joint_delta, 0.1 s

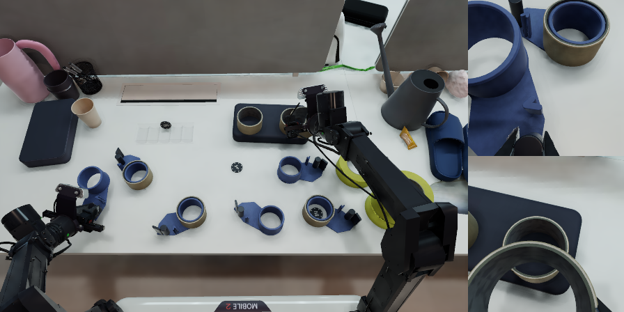R joints 12 106 88 -24 0 0, 520 -196 168, 71 15 -69, 20 -98 -1, 84. L joints 42 73 35 -18 42 45, 289 411 85, 73 -21 -65, -27 -96 0, 19. Camera -8 -1 849, 51 2 -86, 0 -100 -2

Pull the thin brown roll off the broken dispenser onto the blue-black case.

R500519521497500499487 L501499499498500498488
